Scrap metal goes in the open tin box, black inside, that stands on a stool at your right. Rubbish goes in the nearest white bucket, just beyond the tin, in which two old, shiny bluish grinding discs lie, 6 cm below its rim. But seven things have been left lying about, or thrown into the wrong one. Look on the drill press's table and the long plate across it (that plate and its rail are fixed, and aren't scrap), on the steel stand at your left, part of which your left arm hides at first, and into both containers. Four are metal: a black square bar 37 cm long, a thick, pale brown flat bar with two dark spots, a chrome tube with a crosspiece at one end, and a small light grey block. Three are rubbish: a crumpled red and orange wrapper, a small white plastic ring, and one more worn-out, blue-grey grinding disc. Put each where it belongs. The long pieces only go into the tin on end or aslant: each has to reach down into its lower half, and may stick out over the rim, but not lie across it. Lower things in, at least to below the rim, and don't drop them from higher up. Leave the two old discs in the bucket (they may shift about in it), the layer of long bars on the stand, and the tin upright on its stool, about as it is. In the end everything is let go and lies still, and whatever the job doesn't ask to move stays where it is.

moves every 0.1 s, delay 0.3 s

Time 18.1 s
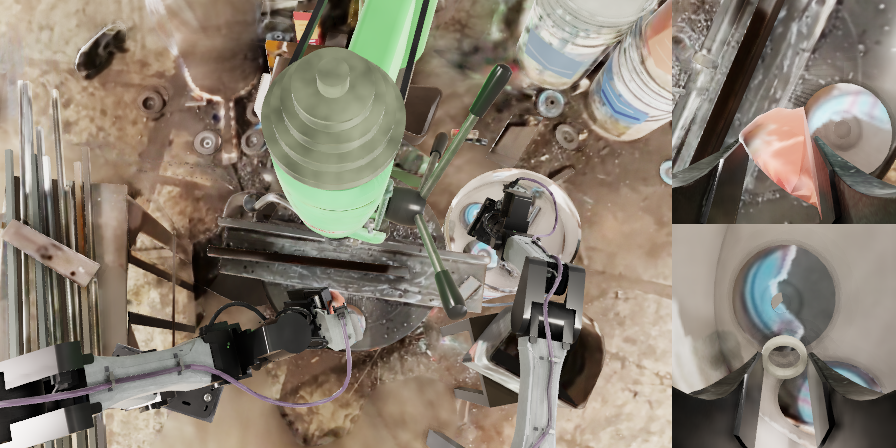C575 R589817332498587549588525460035 L507731276573553543527535410049

L547472501516512487490
L547477501515512489490
L541478499513511489490
L537479499511509490490
L533481499510508490490
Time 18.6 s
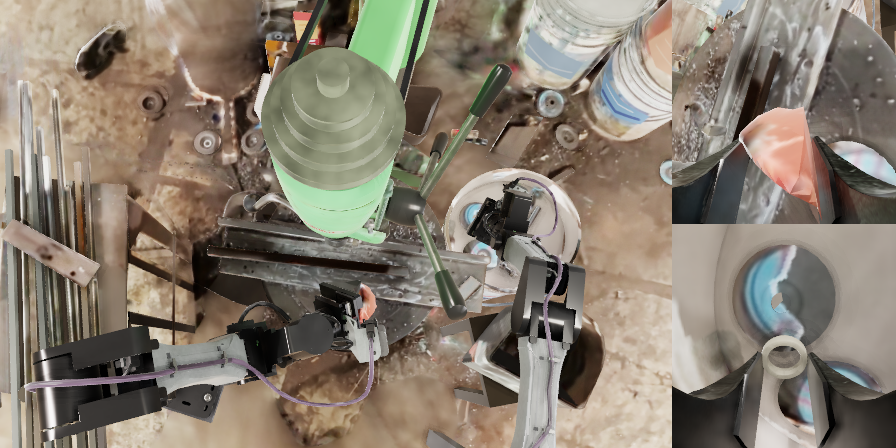C575 R589817332498587549588525460035 L520730278580544541515551415049

L531483499509507491490
L529485499508506492490
L529486499507506492490
L529486499507506491490
L526486498506505492490
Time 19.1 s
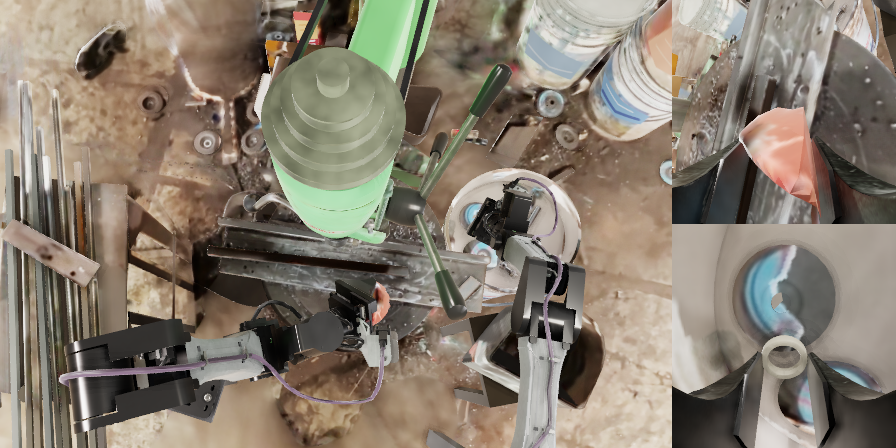C575 R589817332498587549588525460035 L524731278582542538510556418049

L523485498505504492490
L521482498504503491490
L520483498504503491490
L520484498504503491490
L519485498504503492490
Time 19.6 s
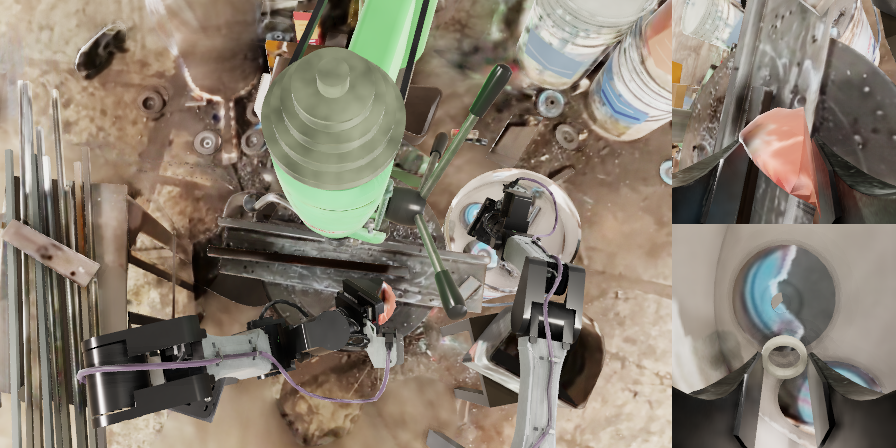C575 R589817332498587549588525460035 L527731279583541537508559419049

L516486498503502493490
L511487499502502494490
L507490500501501495490
L503495500
hold
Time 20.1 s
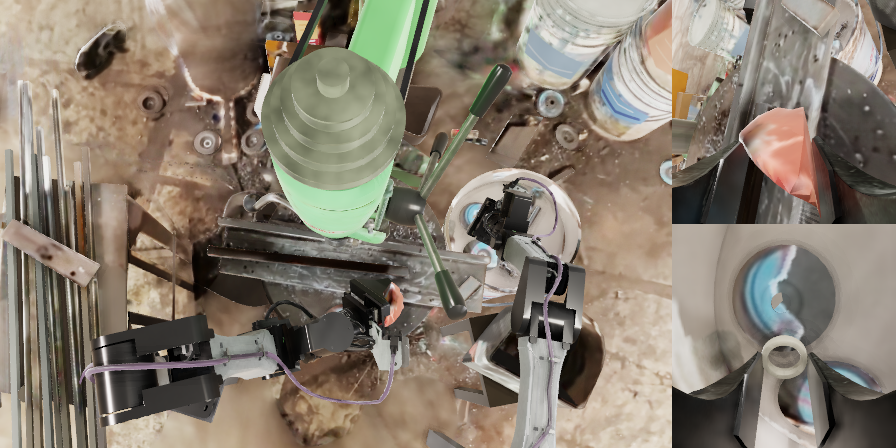C575 R589817332498587549588525460035 L531728278586535536509560421049

hold
hold
L499502500
L499502500
L499502500
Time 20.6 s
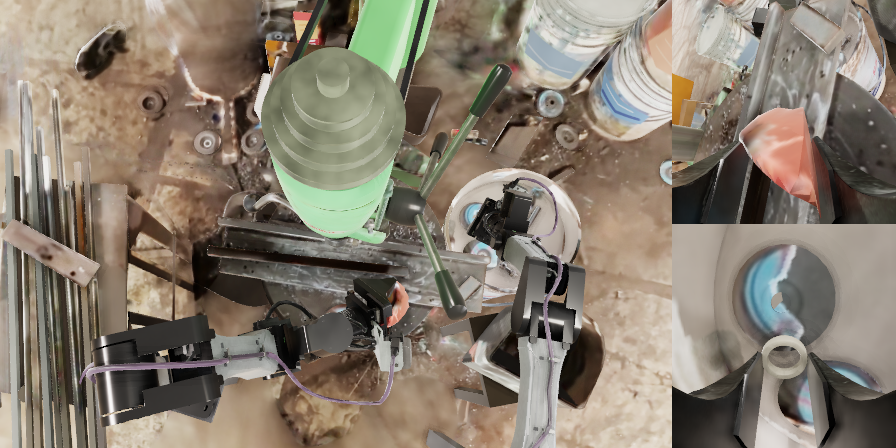C575 R589817332498587549588525460035 L532727278587533536510561421049

hold
hold
hold
hold
R500499501500500500522
R500499501500500500522
R500499500500500500519
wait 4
R499488497
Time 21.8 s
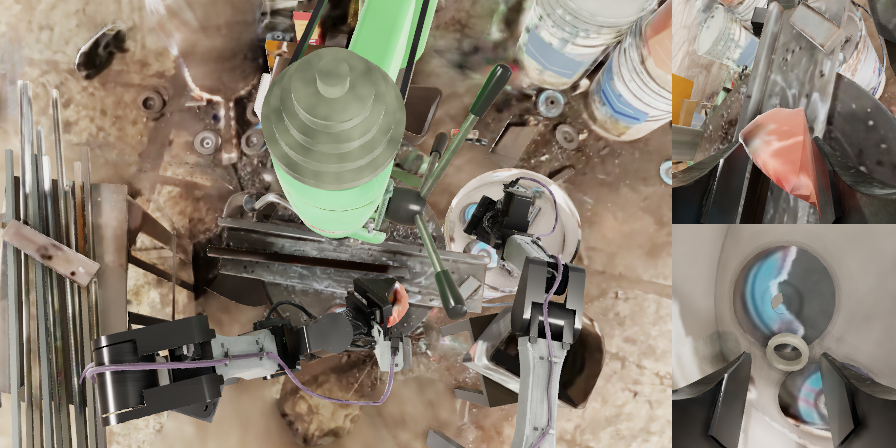C575 R589817332498587549588525460056 L532727278587533536510561421049

R498476495498500501500
R493457489495499505500
R491435493495498508500
R490419493497497513500
R488414492498497516500
R488418483496497519500
R489424474494498521500
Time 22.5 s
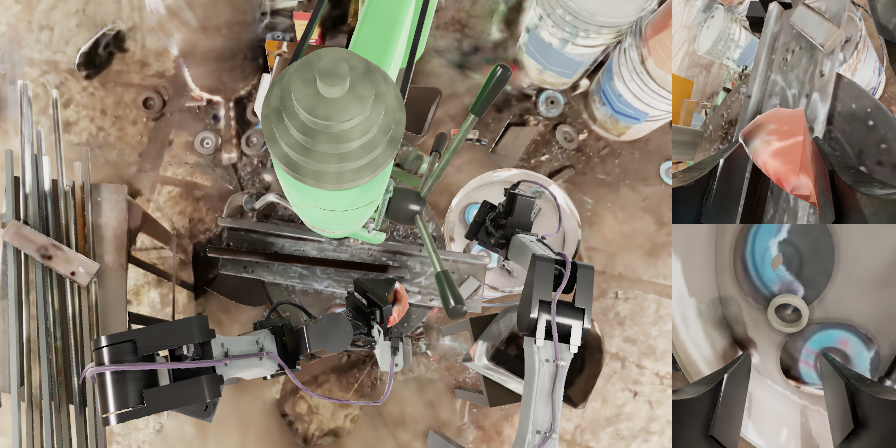C575 R586805326493591541588526459056 L532727278587533536510561421049

R488428466493498522507
R485429462493498523507
R484428463494498524511
R483426464495497524507
R482427461495497524508
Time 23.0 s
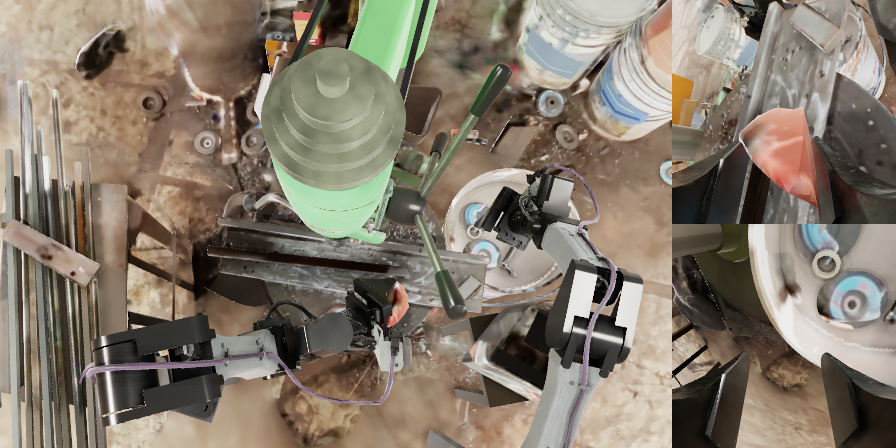C575 R584773319471588537580543458064 L532727278587533536510561421049

R480427458495496524500
R477430454495495524500
R476432452495495524500
R472435449495494524500
R470438447495493524500
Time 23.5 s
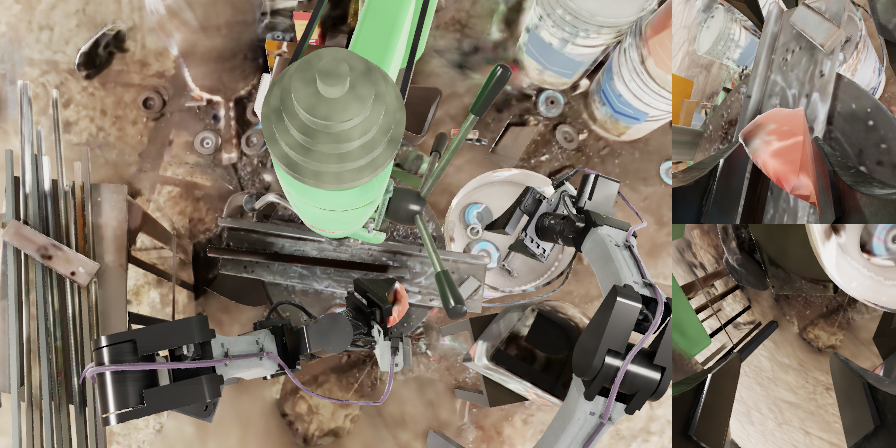C575 R582749310453582534570558457073 L532727278587533536510561421049

R466440446496493525500
R463442446496493525500
R460444447495493525500
R458445449496493525500
R458450453496494523500
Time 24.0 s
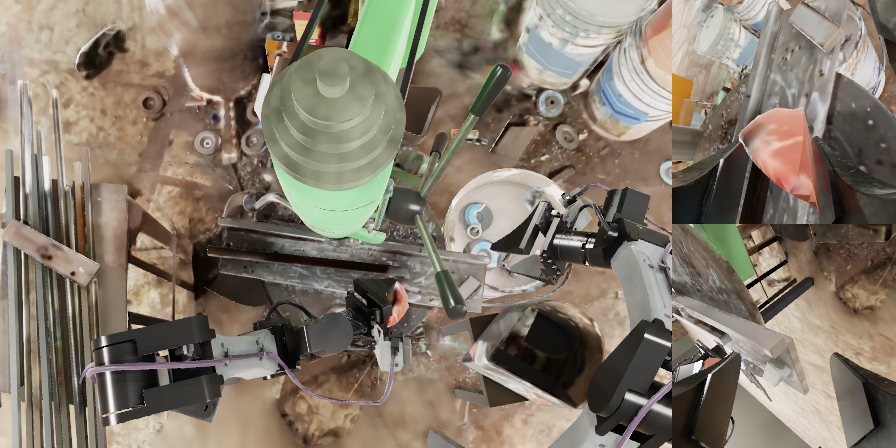C575 R574727292432569525557571458073 L532727278587533536510561421049

R458455457496495522500
R462461464496497519500
R458466469497497518500
R456470473498498517500
R457473477498498516500
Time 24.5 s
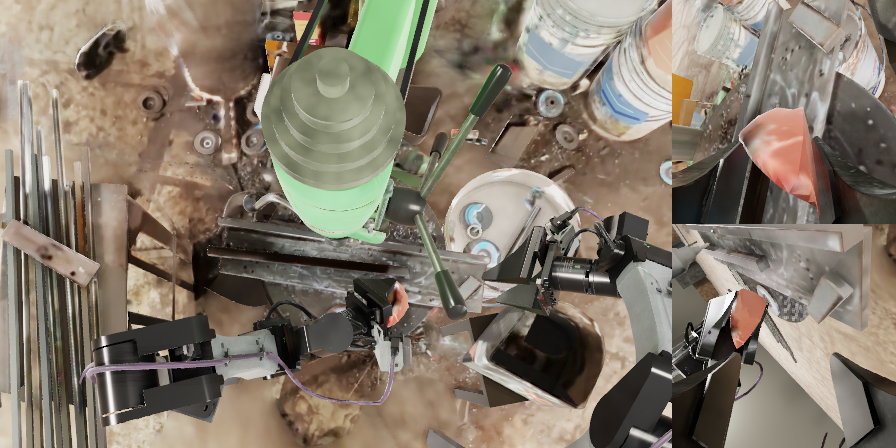C575 R564715279419556518545578457073 L532727278587533536510561421049

R469477485498500513500
R475483492499501510500
R478488494499502508500
R477490493498501507500
R479490495499501507500
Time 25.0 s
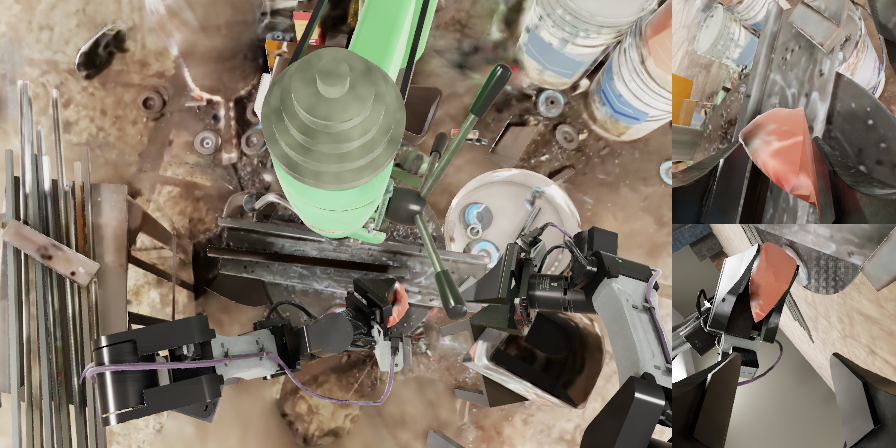C575 R552710271413547513538582457073 L532727278587533536510561421049

R483490496499502507500
R485490496499502507500
R485489496499501506500
R485489496499501506500
R485489495499501506500
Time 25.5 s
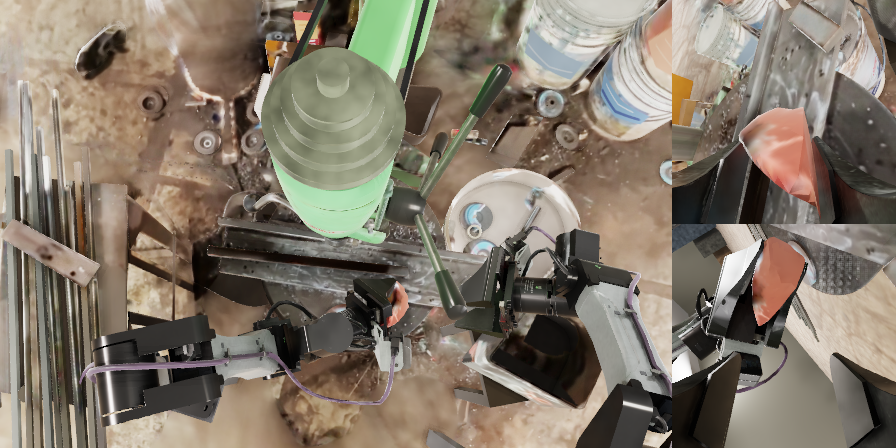C575 R547711270412546512537582456073 L532727278587533536510561421049

R488489494499501506500
R491488495499501506500
R493488496500501506500
R494488495500501506500
R494488495500501506500
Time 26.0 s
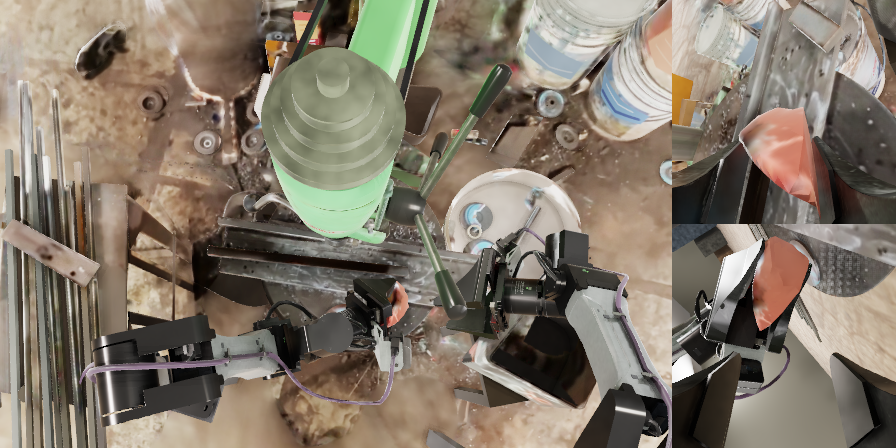C575 R544712270412546511537582456073 L532727278587533536510561421049

R494488494499501506500
R495490496499501505500
R496493497499500504500
R498497498
R499499498
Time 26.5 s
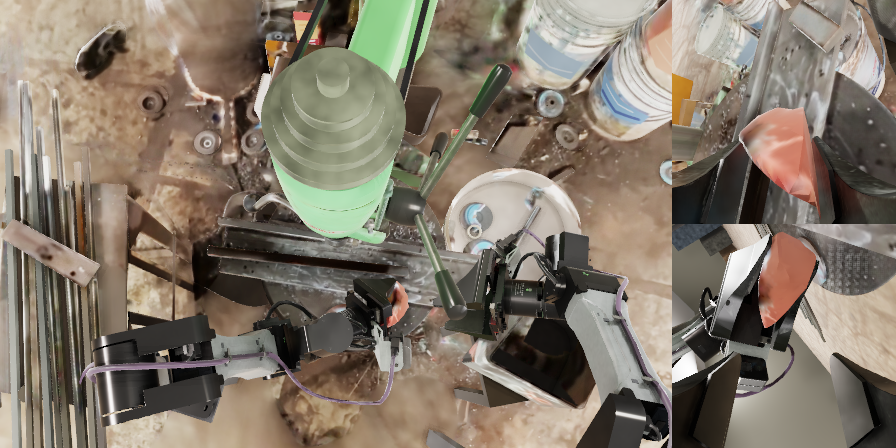C575 R543709269410543512534583456073 L532727278587533536510561421049

hold
R500501498
R500501498
R500501498
hold
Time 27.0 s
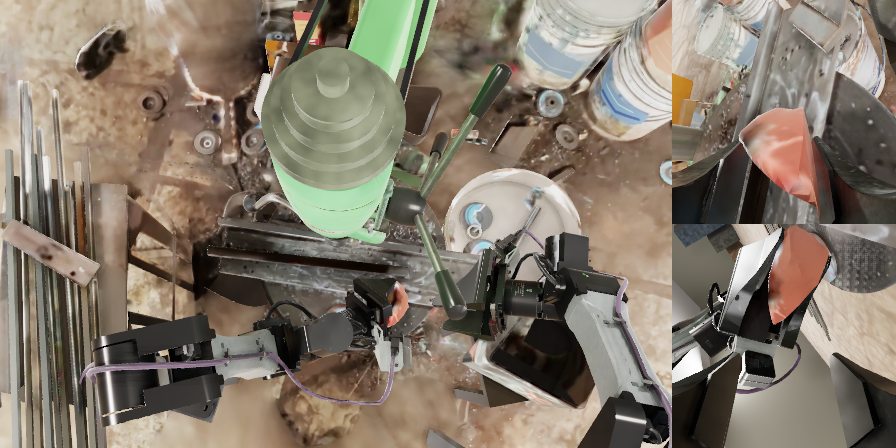C575 R542708269410541512532584456073 L532727278587533536510561421049

hold
hold
hold
hold
R499497502494500504495 L505488504507499497505
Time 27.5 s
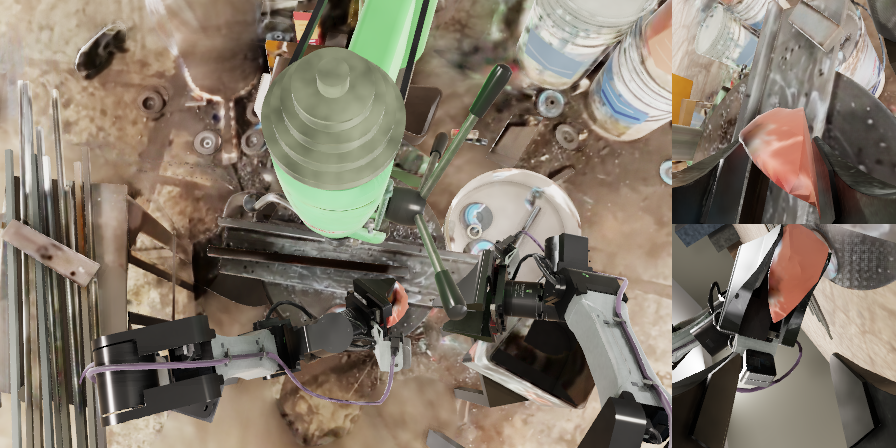C575 R542708269409541512532583455073 L532727278587533536510561421049

R497492504486500508495 L509477507513497494500
R497491515485501511494 L514468508518497491500
R498492525487501511500 L518458509521496488500
R498493521491501509500 L516460509518496488500
R494497519494501506500 L517460509516496488500
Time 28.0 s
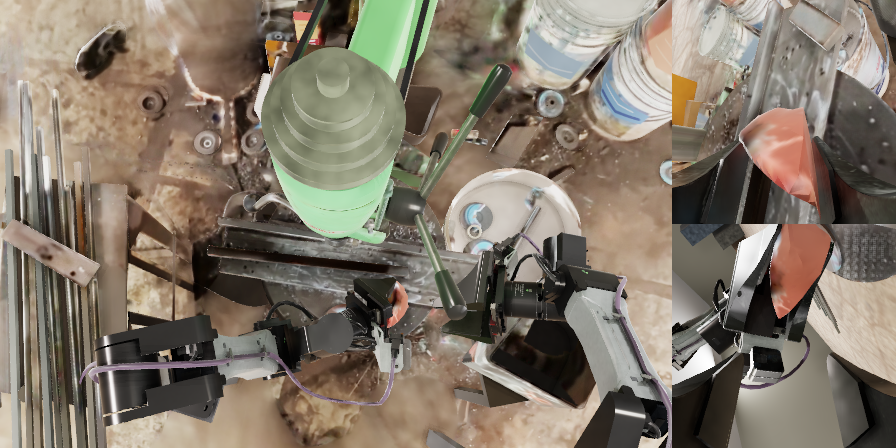C575 R542707271407537508527580446066 L532726278588530538509567426049

R491501515496501504500 L517463507514497488500
R492503514497501503500 L516467506511497490500
R492505514 L515472504508497491500
R492505513499501502500 L514475503507497492500
R492505511 L512478503506498492500
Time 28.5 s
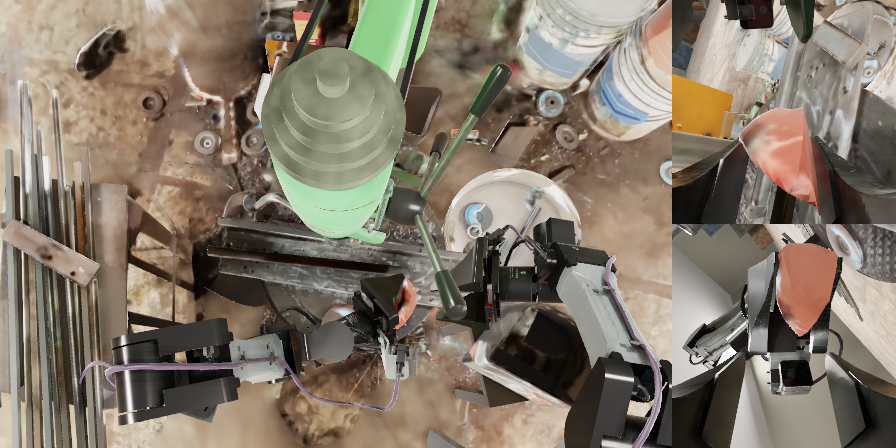C575 R539706274405532505523577441065 L535722279589521541512576436049

R492505508 L510480503504498493500
R493506507 L508479503504498493500
R494506505 L508478503503498493500
R494505503499501501500 L508478503503498493500
R494503502 L508478503503498493500
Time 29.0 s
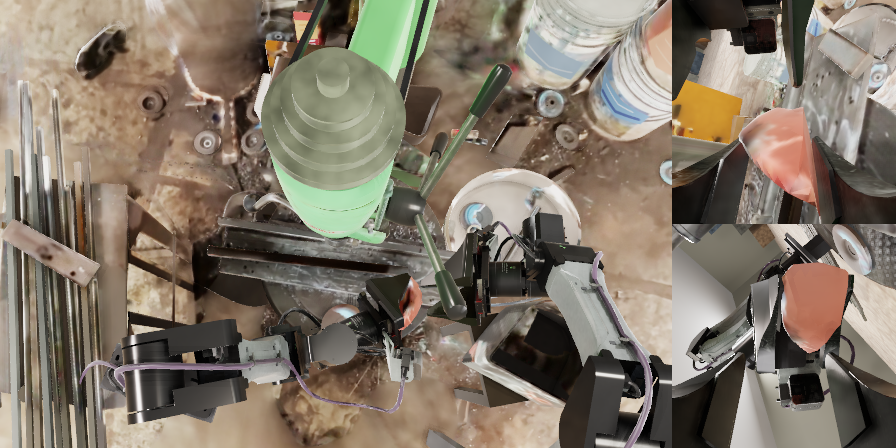C575 R536707276405531504523577440065 L537721279589519542513578438049

R495501502500500501500 L507481503503498493500
R497500503 L504486502502498495500
R499498504 L502492501501499497500
R500498505 L501497500
R500498505
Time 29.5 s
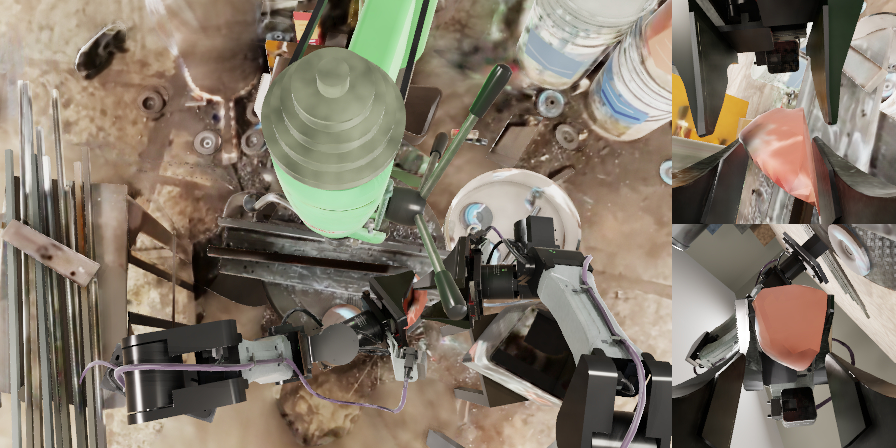C575 R534708275405531503523575438065 L539716280589513544518579441049

R500498505
R500498505
R500499504
R500499503
R500499502501501500495
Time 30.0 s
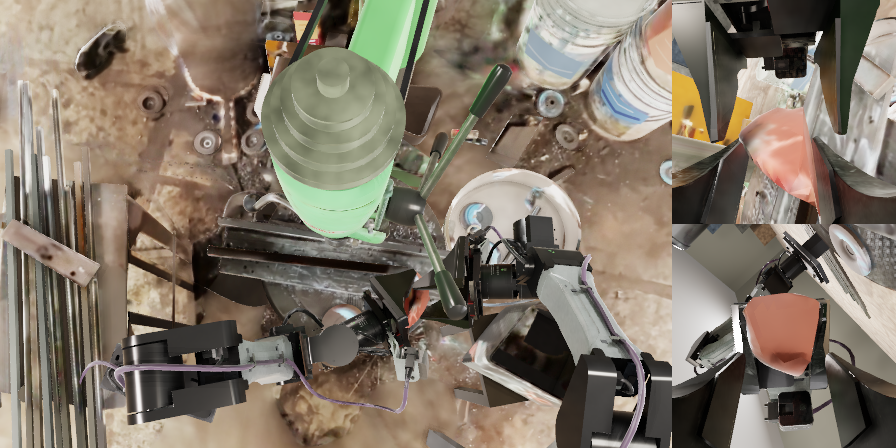C575 R534708275405531503522575438065 L539715280589512544519579441049

R500499502501500500495
R500499501500500500490
R500499500500500500490
R500499500500500500490
R500499500500500500490
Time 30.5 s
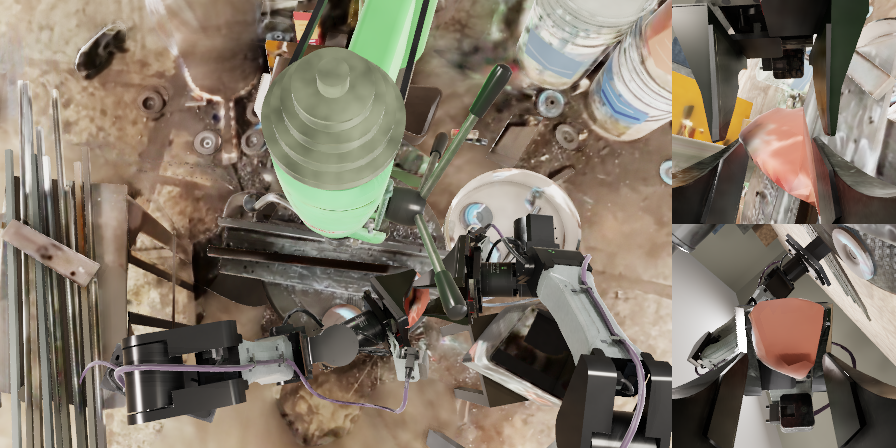C575 R534708276405531504522576439058 L539715280589512544519579441049

R500499500500500500490
R500499500500500500490
R500499500500500500490
R500499500500500500490
R500499500500500500490 L500503499
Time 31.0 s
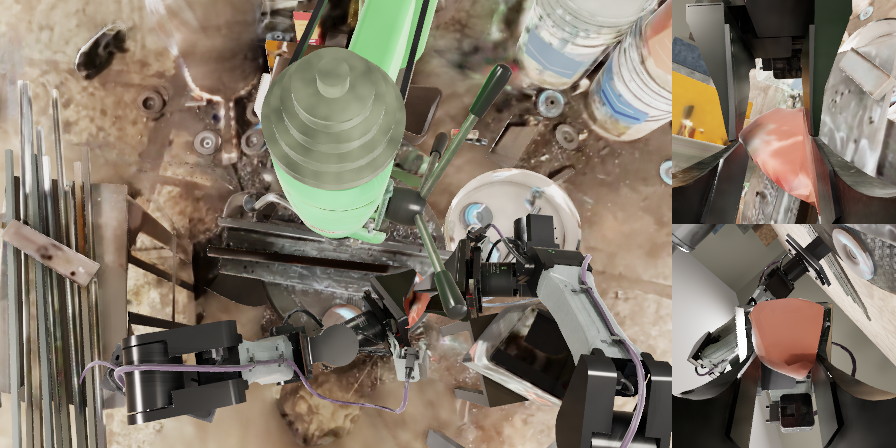C575 R534708276405531504522576439038 L539715281589511545520579441049

R500499500500500500495 L500503499
R500499500500500500495 L500503499
R500499500500500500495 L500503499
R500499500500500500505 L499503500
L499502500
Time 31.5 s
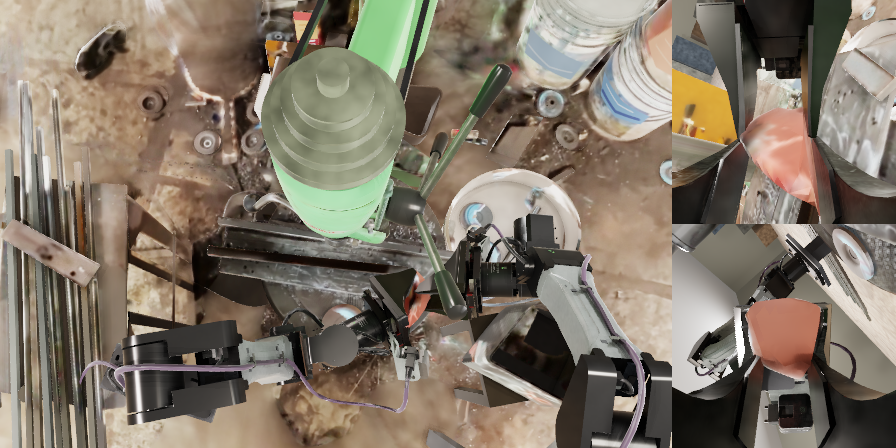C575 R534708276405530504522576439035 L539715281589511545520579442049

L500502499
L499502500
L500502500
L500502499
L500502499
L500502499
L500502500
L500502500
L500502499
L500502499
R500500500500500500516 L500502500
R500500500500500500516 L499502500
R500500500500500500511
L499498502
L499497502
L499497502
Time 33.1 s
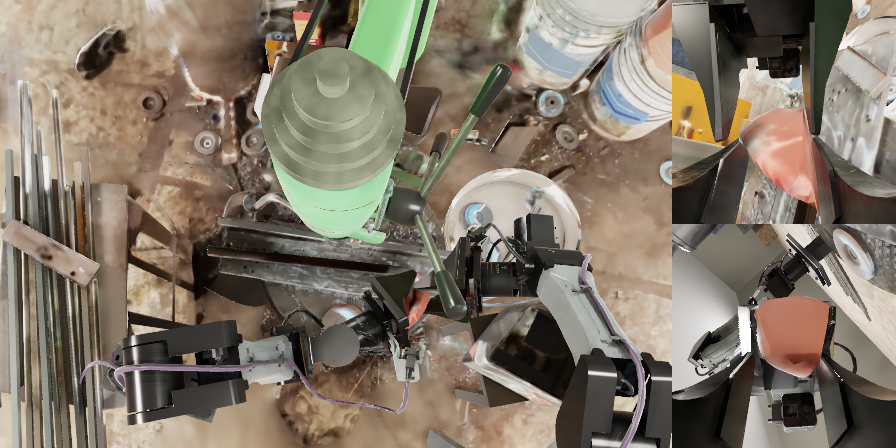C575 R534708276405530504522576439051 L539716280589513544517579441049

R499500499 L499497502
R498501499 L499497502
R497501499 L499497502
R496501499 L499497501
R497502499 L500497501
R498502499 L499498501
R499503499
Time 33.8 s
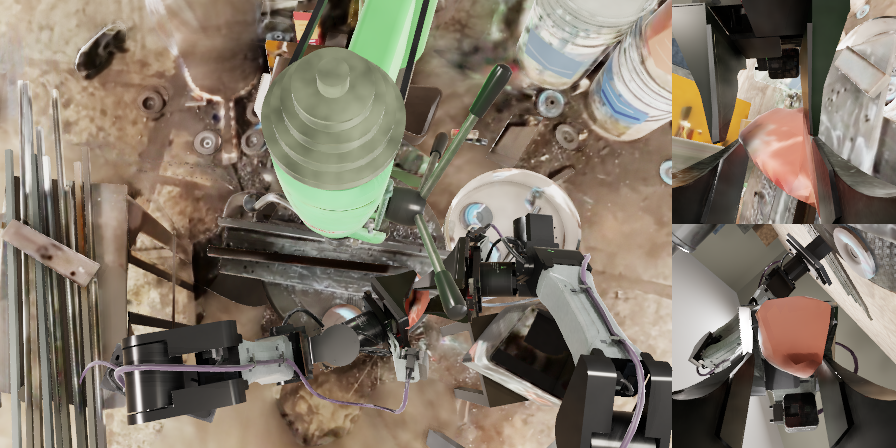C575 R534708276405530504522575438051 L539716280589513544518579441049

R499503499
R499504499502500500495
R499504499502500500495
R499503499501500500490
R500502500501500500490
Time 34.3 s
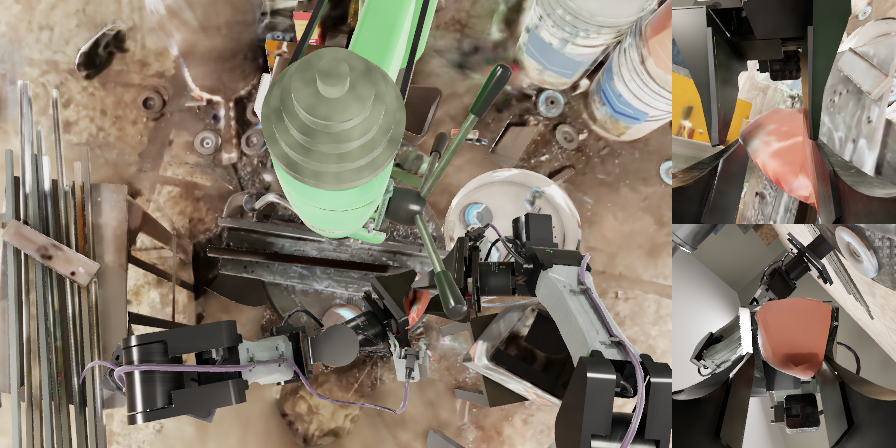C575 R533708276405530504522576438049 L539715280589512544519579441049

R500501500500500500490
R500500500500500500490
R500500500500500500490 L500502499
R500500500500500500495 L500502499
R500500500500500500495 L500502499
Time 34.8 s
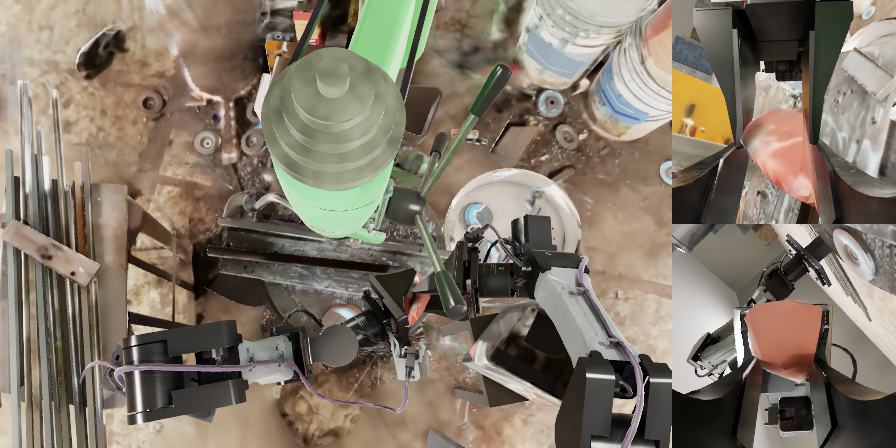C575 R533708276405530504522576439037 L539715281589511545520579441049

R500500500500500500495 L500502499
R500500500500500500505 L500502499
L500502499
L500502499
L500502499
L500502499
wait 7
L500502500500500501527
L500502500500500501527
L500501500500500501518
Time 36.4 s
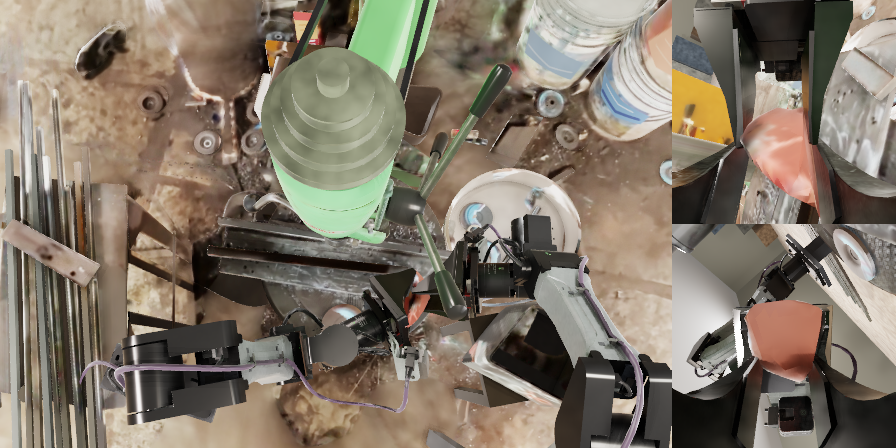C575 R533708276405530504522576439037 L539715281589511545520579441049

hold
L500498502
L500497502
L491495498
L484494494500498498500
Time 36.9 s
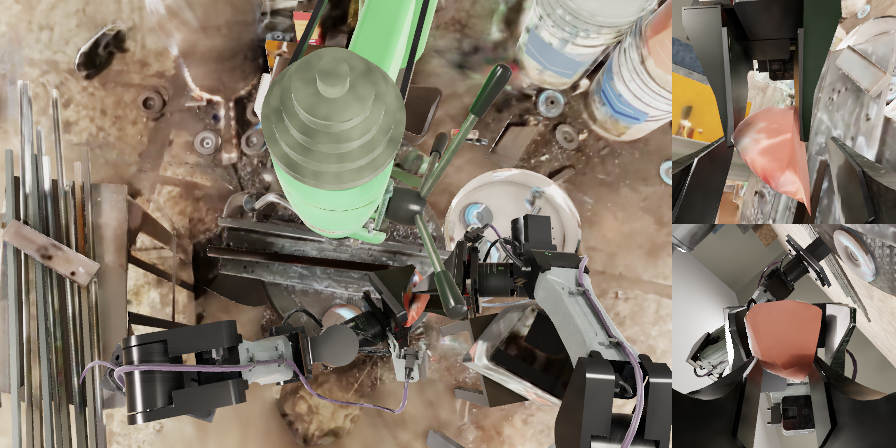C575 R533708276405530504522576439037 L539716280589513544518579441075

L481492493
L485486492501499496500
L488482495501498494500
L488482497501497494500
L490483497501497494500
